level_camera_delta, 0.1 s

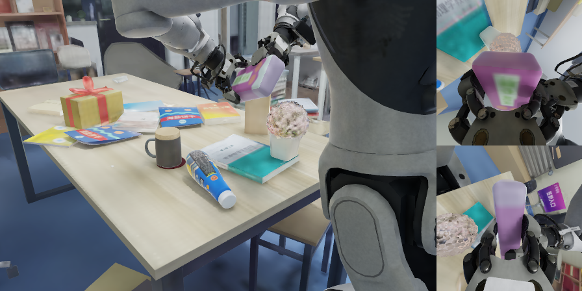R 124 169 924, -45 55 -70, -75 -66 -4, 48. L 87 229 974, 77 64 5, 53 -68 50, 102. Camera 466, 0 39 92, 100 1 0

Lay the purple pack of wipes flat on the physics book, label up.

R500500500500500500457 L502500499500500500460
